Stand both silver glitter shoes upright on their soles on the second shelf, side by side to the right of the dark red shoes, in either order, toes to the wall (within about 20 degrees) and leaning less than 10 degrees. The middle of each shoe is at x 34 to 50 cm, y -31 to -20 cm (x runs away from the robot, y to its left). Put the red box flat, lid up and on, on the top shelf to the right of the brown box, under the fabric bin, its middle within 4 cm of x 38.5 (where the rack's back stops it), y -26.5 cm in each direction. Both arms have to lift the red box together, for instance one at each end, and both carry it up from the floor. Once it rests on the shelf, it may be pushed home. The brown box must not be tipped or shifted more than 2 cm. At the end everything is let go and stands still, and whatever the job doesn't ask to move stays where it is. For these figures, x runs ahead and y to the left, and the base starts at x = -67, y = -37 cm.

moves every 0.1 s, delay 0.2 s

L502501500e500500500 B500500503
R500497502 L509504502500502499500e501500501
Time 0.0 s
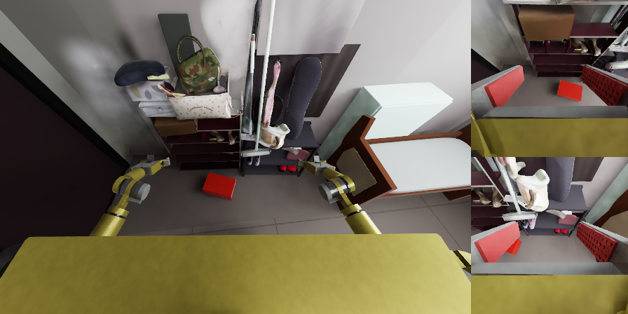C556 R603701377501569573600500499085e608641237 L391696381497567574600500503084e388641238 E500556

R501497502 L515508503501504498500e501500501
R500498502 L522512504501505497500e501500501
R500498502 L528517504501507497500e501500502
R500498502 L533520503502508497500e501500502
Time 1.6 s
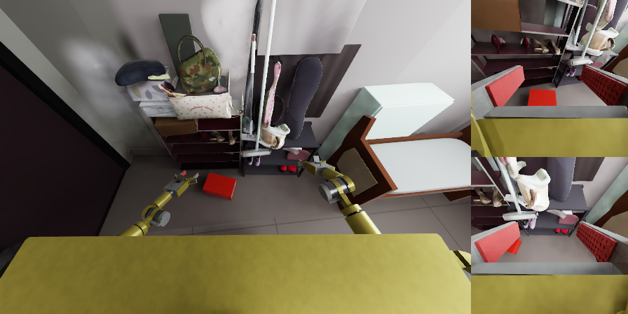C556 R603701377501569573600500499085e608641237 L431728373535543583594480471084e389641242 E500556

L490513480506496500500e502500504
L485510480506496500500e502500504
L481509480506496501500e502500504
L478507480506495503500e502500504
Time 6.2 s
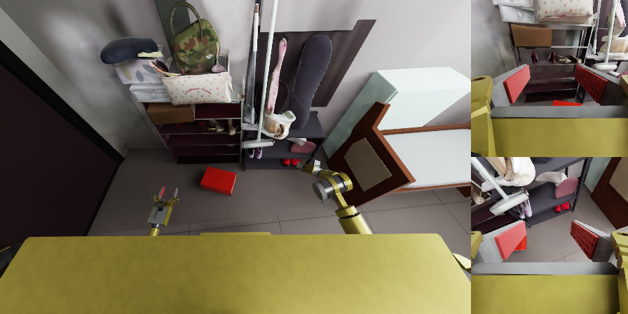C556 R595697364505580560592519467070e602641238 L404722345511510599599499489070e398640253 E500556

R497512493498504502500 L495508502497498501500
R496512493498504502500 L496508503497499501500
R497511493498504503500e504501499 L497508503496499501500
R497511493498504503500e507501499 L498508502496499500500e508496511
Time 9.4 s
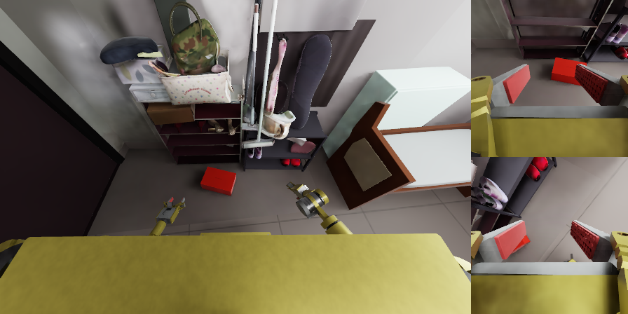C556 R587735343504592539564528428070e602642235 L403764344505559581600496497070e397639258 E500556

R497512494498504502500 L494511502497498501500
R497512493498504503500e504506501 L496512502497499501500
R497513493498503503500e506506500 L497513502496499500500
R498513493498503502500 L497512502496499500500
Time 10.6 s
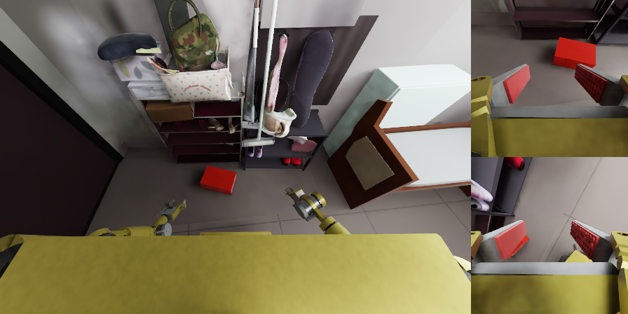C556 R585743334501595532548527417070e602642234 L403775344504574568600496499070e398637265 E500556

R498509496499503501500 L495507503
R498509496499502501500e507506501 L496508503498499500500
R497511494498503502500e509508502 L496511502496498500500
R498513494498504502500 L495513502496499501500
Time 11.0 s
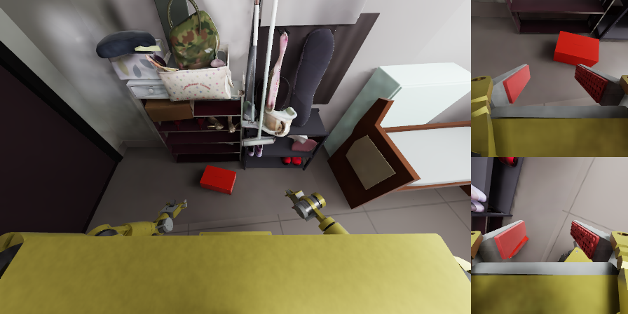C557 R580745330499596530543527414070e599642232 L401776341504577564600495500070e396636265 E500556

R497513493498504503500 L496512504496499501500
R497513493498504503500 L495512503496499501500
R497513494498504502500 L496511503496499501500
R497513494499503502500 L495512502496499501500
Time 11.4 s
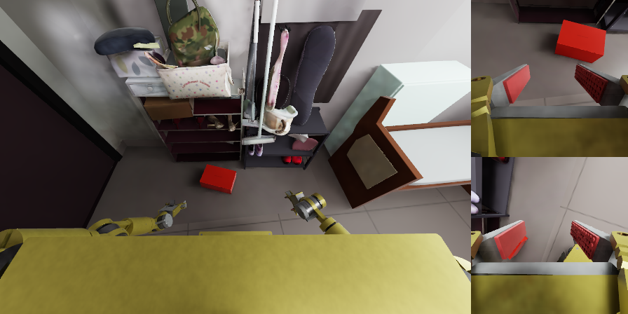C556 R583745331497596526538525411070e606641237 L403778342502583556600496503070e402633271 E500556

R498509495499502502500e507508499 L495508504498499501500
R498509495498503502500e507509501 L495508503497499502500
R498511494498503502500 L494510502496497501500e508502518
R497513494499504502500 L495513501496498501500
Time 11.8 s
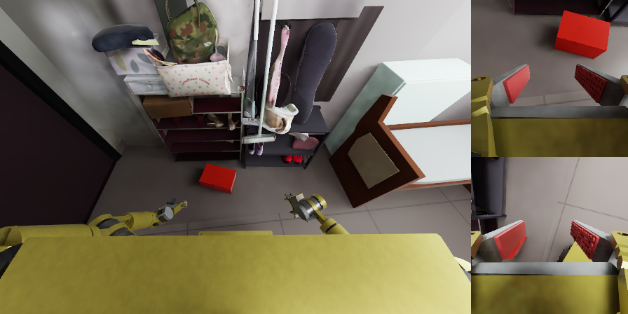C557 R583747323496597524531524408070e604643230 L403781341502586552600497501070e402633274 E500556

R497513493499504502500 L494513502496499501500
R497514493498504503500 L494513503496499502500
R497514493498504503500e505518499 L494512503496498502500
R497513494498503502500e506518499 L495512503496499501500
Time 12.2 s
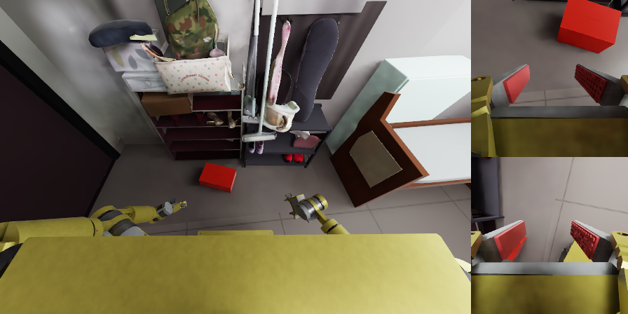C556 R579746325494597522524523406070e603643234 L401781344501590544600497503070e402629283 E500556

R498509496 L494507504
R497510496499503502500 L493507504498499502500
R497512494498504503500 L493511502496498502500
R498514493498504502500 L493512504496498502500
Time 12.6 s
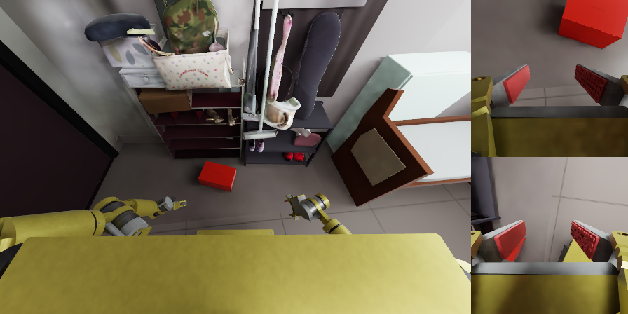C556 R573746320492598520519522404070e597645230 L397782343502592540600497503070e399628287 E500556

R497514494499504502500 L492512504496499502500
R497514494498504502500e505512498 L492512504496499502500
R497512493498504502500e506518498 L493513501496501502500e511512506
R497514494499503503500 L490512505497499502500
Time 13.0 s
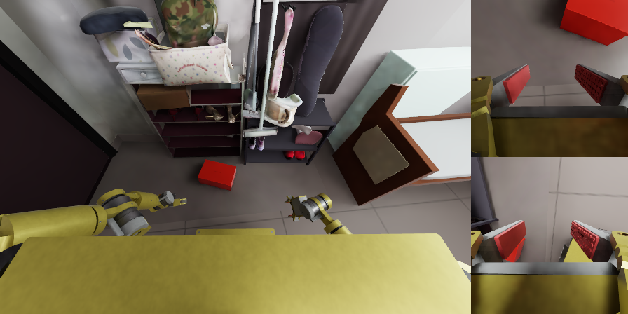C555 R575741322490598517514519403070e603640234 L400777343501595532600497506070e408621291 E500556

R498510495499502502500 L490506506498498502500
R499508495498503501500 L492507505498502503500
R497511494498504502500 L490509508498500503500
R497514494499503503500 L491510510498498502500
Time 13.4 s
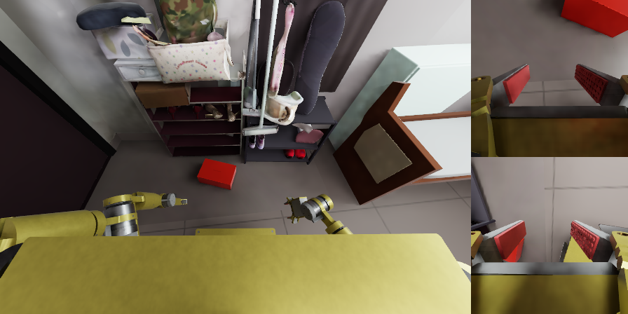C556 R579741315488598516508517402070e607640228 L405778339501597525600497506070e411623288 E500556

R497514493498503503500e504503499 L491510511497499502500e461517488
R497512492498504502500 L491510508497500502500e460517492
R498512494498504502500 L489511508497500502500e470518498
R498513494498503502500 L492511508497501501500
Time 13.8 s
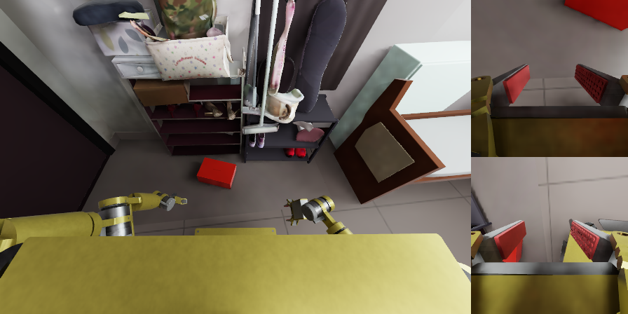C557 R572745311485598514503515401070e602644226 L399782337500598520600498509070e402628283 E500556

R498510496499503501500 L494508508
R499506498 L495507508499498500500
R499501499e508515499 L495507506498498501500
Re510515500 L495508508499499501500e506511504
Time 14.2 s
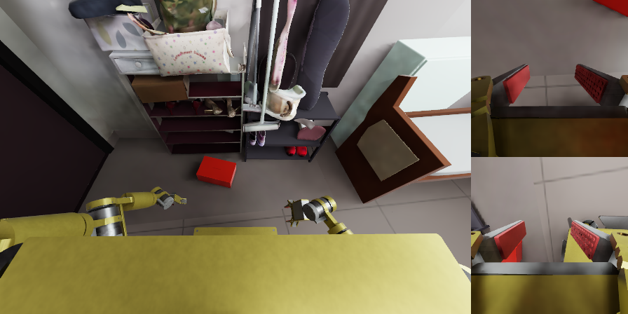C557 R571742306484598513496513401070e599644221 L398780337500599513600499506070e394628285 E500556

L495507507499499500500e507510504
R500502500 L499506505498497499500
L498506505
L497505506500499501500
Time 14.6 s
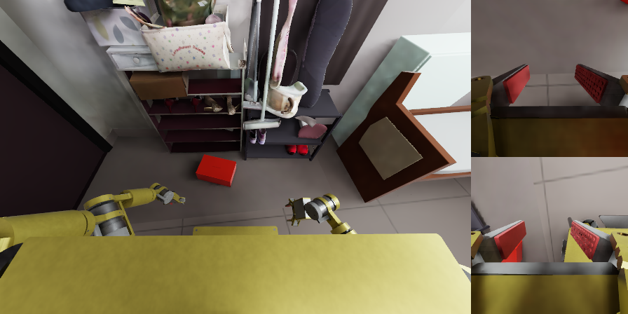C556 R569734309484598513498513401070e601640224 L395775337499600509600500508070e392624285 E500556

R501497500 L496504505499499501500
R500496500 L496504505
R500497500 L496504505500499500500
R500496500 L496503504499499500500
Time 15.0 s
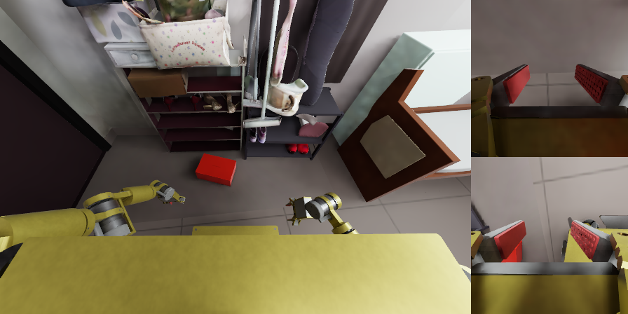C556 R577733310483598513498513401070e610643224 L404776337499600507600500508070e400625286 E500556

R500497500 L497503506
R500497500 L497502505500499501500
R500497500 L497502505
R500497500 L497502505500499500500
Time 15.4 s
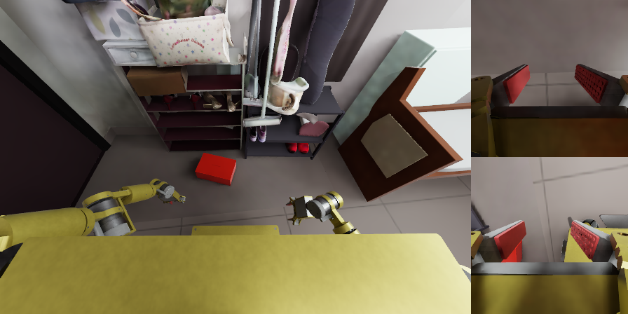C557 R581729308483598513498513401070e614641223 L407773336499600505600500509070e404623285 E500556

R500498500 L496502504
L496502505
R500497499 L497502505500499501500
R500498500 L497502505
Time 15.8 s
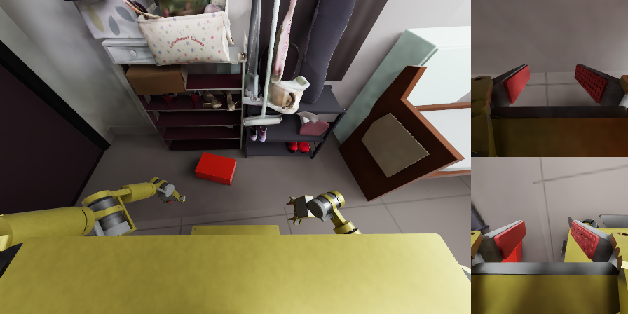C556 R569727308483598513497513401070e601640223 L396772337500600505600500508070e392622287 E500556

L496502505500499501500
L496502504
L497502505500499500500
R500498500 L497502505
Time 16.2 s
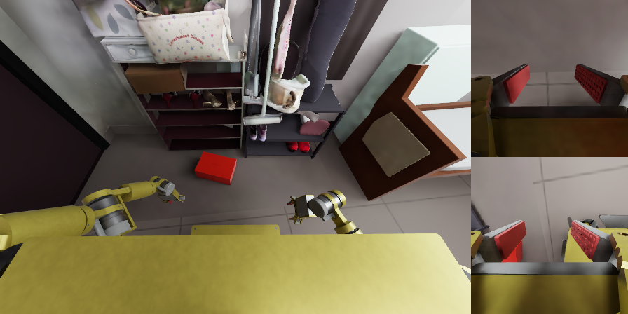C556 R570727305483598513497513401070e602643220 L397773336499600503600501508070e393624287 E500556

L496502506
L497500504
L497500504
L496500505
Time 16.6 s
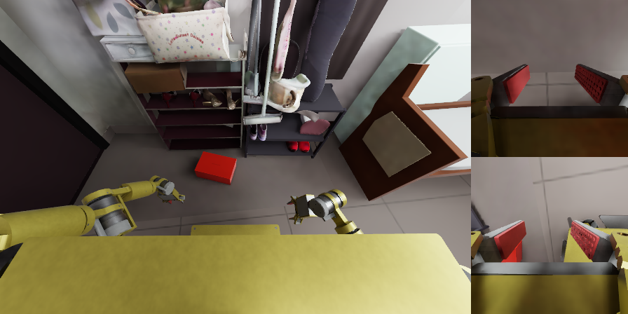C556 R571726305483598513497513401070e602642220 L397772336499600503600500508070e393623287 E500556

L498501504
L499501502
hold
hold
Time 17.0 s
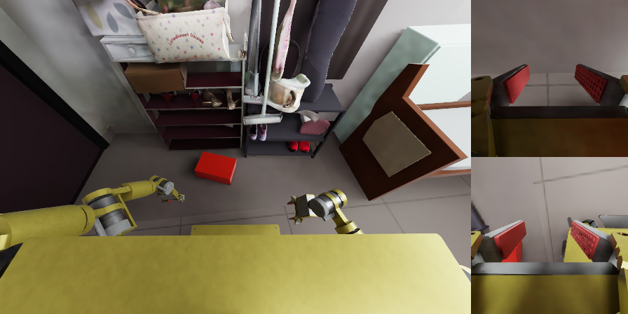C556 R571725305483598513497513401070e602642220 L396772337499600504600501508070e393623287 E500556

hold
L501502497e499502498
L506506489499500499500e496506493
L512511479498499497500e492511486
L515514468497499496500e491515479
L516515462496498496500e487518473
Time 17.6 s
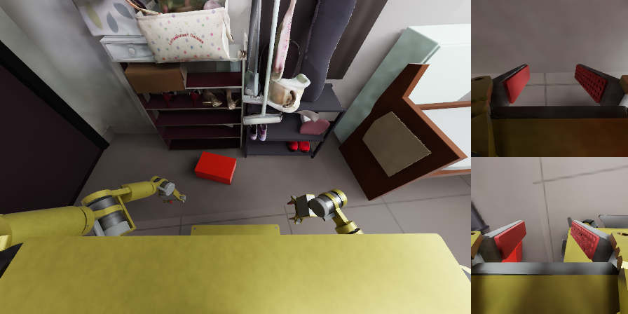C556 R571725305483598513497513401070e602642220 L401775332502600502600498509070e391626282 E500556

L514514459496498496500e488519469
L512511459497496497500e483520462
L506507460498495498500e481519457
L496503462499495499500e479516454
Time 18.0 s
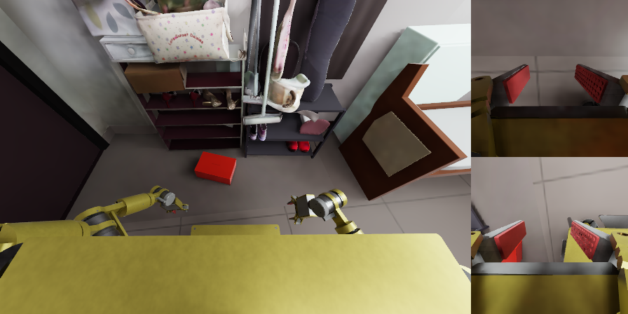C556 R571725305483598513497513401070e602642220 L406780315507600497599493514070e384634268 E500556

L488498467500494500500e479513452
L481494472501494502500e480509452
L474490476502494503500e480506453
L470487481503494504500e481502456
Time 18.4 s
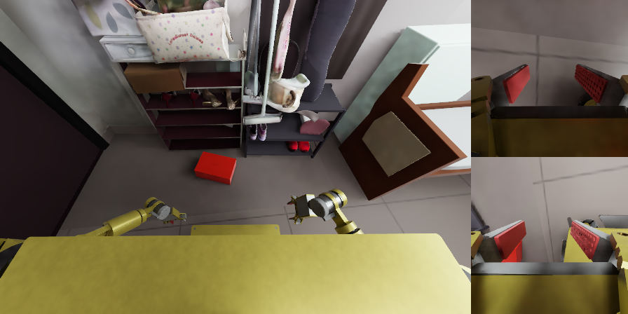C556 R571725305483598513497513401070e602642220 L402778303506600498597494522070e376638251 E500556

L467484484503494505500e483500460
L468483488503495505500e485498465
L472485492503495504500e488497472
L479488493503497503500e491497479
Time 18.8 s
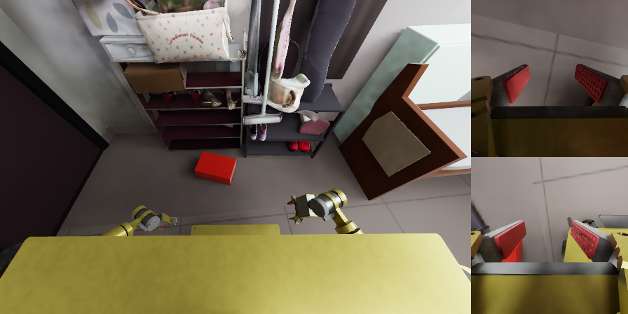C556 R571725305483598513497513401070e602642220 L388771297500600504595499530070e370639235 E500556

L488493496e495498487
L495498497e499500496
hold
hold
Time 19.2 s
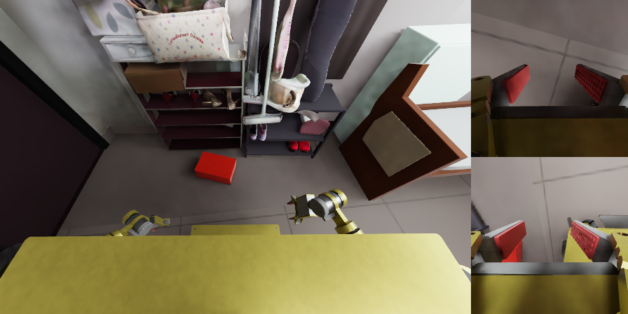C556 R571725305483598513497513401070e602642220 L382767296497600506594501533070e367638227 E500556

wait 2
L498500495500498500500
L496499489
L496499486500498501500
L496500486500497501500
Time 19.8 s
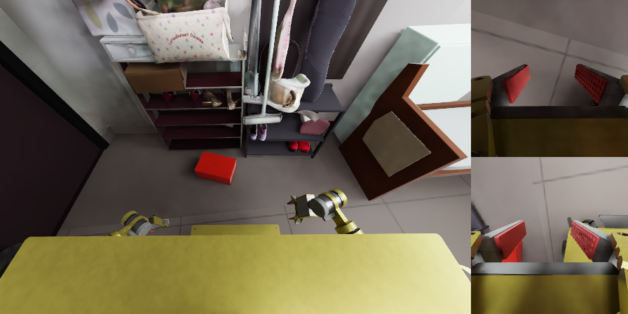C556 R571725305483598513497513401070e602642220 L381767293496600506594501534070e366637225 E500556

L496500486
L496499486501498500500
L495499486
L496500489500498500500
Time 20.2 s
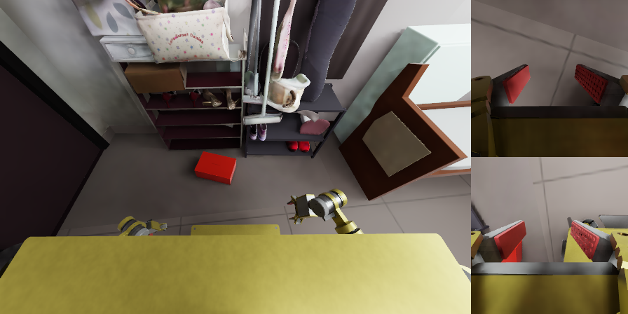C556 R571725305483598513497513401070e602642220 L380767288495600507593502537070e366637220 E500556

L497500490
L496499487500498500500
L495499486500497500500
L496499486
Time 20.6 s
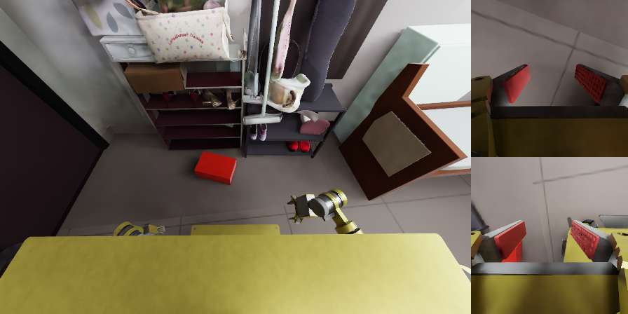C556 R571725305483598513497513401070e602642220 L378766283495600507592502540070e365635214 E500556

L496499486500498500500
L495499486500497500500
L495499487500498500500
L497500490500498500500
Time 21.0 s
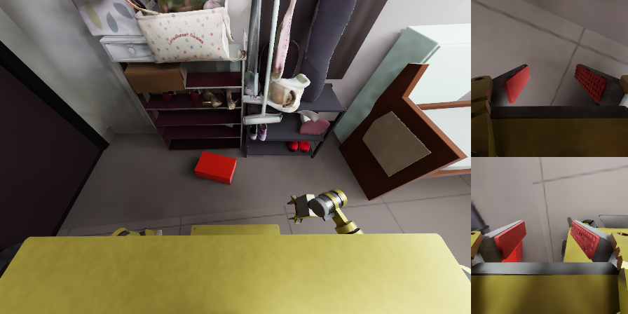C556 R571725305483598513497513401070e602642220 L376765276495600507590501543070e364634209 E500556

L496500489500498501500
L496499487501498501500
L496499486501498500500
L496499486500498500500
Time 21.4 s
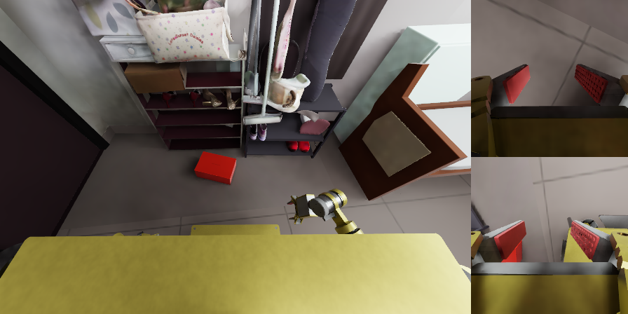C556 R571725305483598513497513401070e602642220 L373765272494599508589502546070e364632205 E500556

L495499486500497500500
L496499486
L496499486500498500500
L496500489
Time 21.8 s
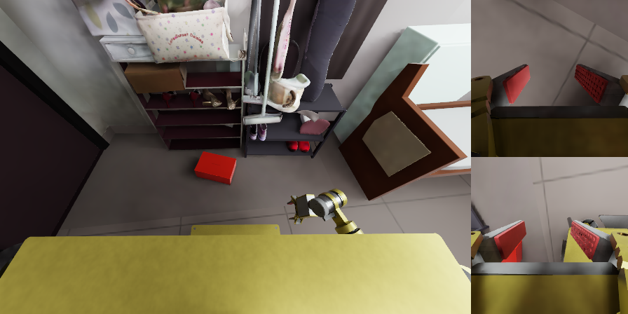C556 R571725305483598513497513401070e602642220 L372764266494599508588502548070e364630199 E500556

L496500489500498500500
L496499488
L496499486500498500500
L495499486500497500500
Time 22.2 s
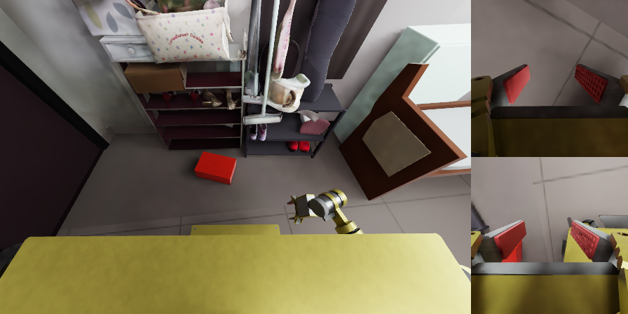C556 R571725305483598513497513401070e602642220 L370764261493599508586502551070e364628194 E500556

L495499486500497501500
L496499487
L496499486500498500500
L496499489
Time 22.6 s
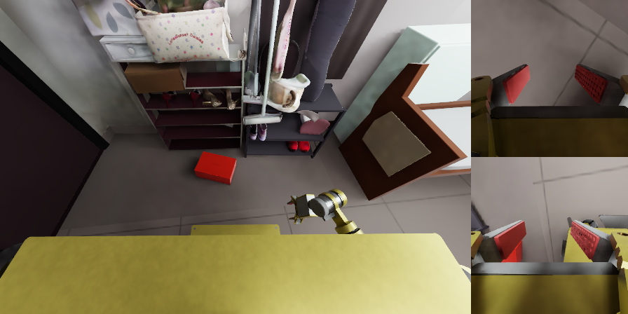C556 R571725305483598513497513401070e602642220 L368763255492599508584502554070e365625190 E500556

L497499489501498500500
L496499488501497500500
L495500486
L496499486500498500500
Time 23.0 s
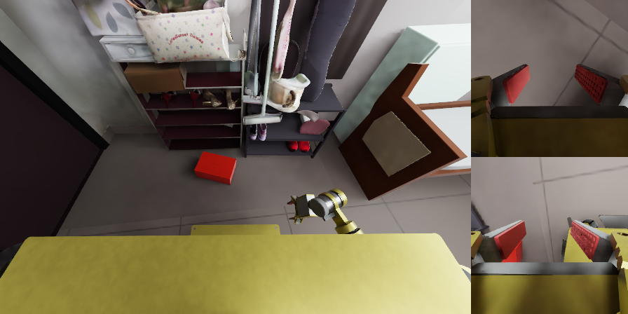C556 R571725305483598513497513401070e602642220 L366762250492599509582501557070e366623186 E500556

L496499486500497500500
L496499486
L496499487500498500500
L496499489
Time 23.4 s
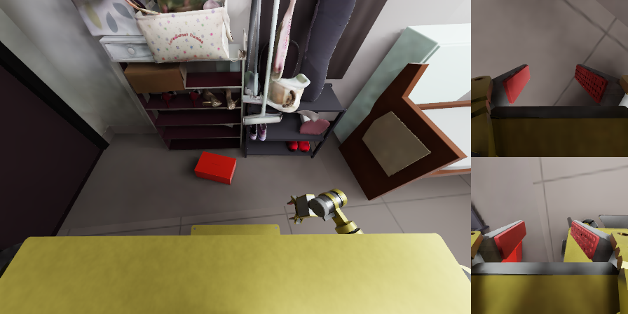C556 R571725305483598513497513401070e602642220 L365762245492599509581501559070e366621182 E500556

L497499490500498500500
L497500491
L497500491500498500500
L497499492
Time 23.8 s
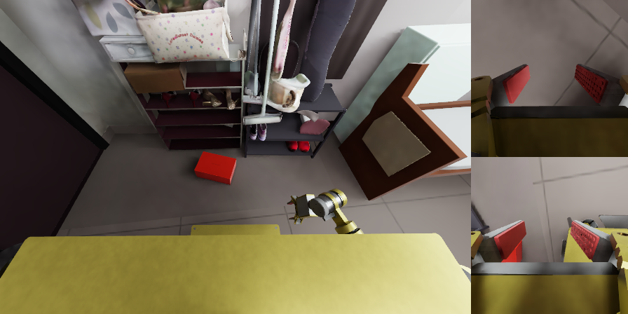C556 R571725305483598513497513401070e602642220 L363761241492599509579501561070e367618179 E500556

L498500493
L498500493501499501500
L498500494
L499500494500499500500
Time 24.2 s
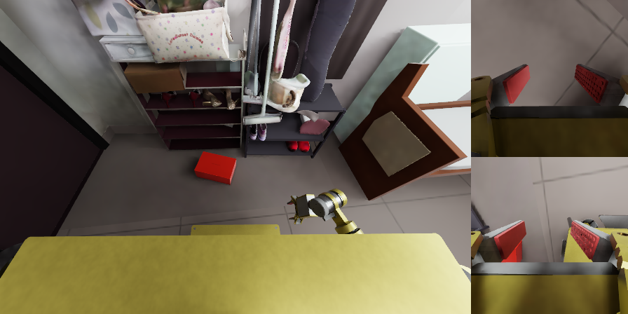C556 R571725305483598513497513401070e602642220 L362761239491599510578501562070e368617177 E500556

L498500495
L498500496500499500500
L499500496
L499500496
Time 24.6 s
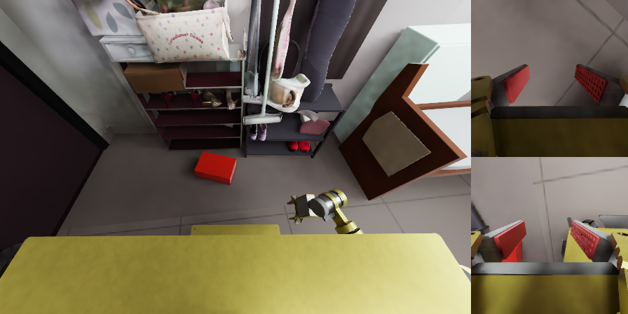C556 R571725305483598513497513401070e602642220 L361760237491599510578501563070e369616176 E500556

L499500496
L499500497500499500500
L500500498
L500500498
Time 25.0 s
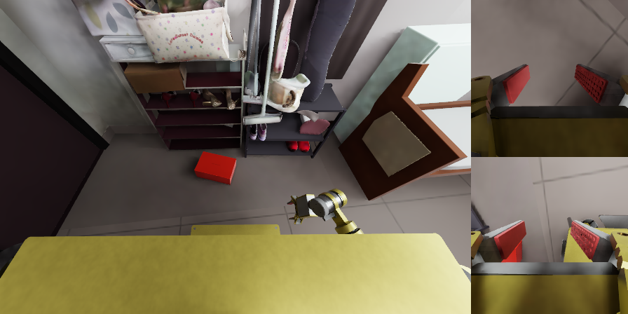C556 R571725305483598513497513401070e602642220 L361760235491599510577501564070e369615175 E500556

L499500497
L499500498
L499500498500499500500
L499501497
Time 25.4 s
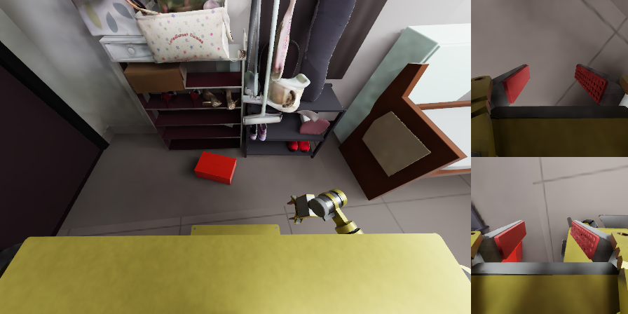C556 R571725305483598513497513401070e602642220 L361760234491599510577501564070e369615174 E500556

L499501497
L499500498
L499500498
L500500498500499500500
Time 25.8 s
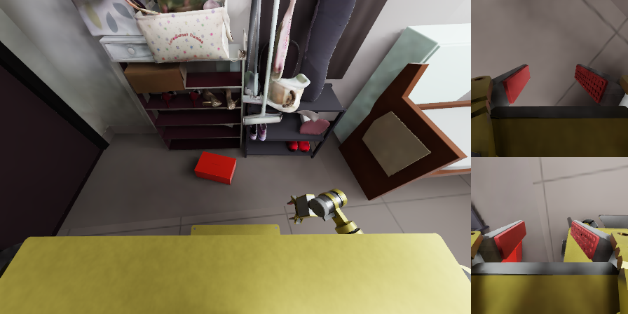C556 R571725305483598513497513401070e602642220 L360760233491599510576501564070e370615174 E500556

hold
hold
hold
hold
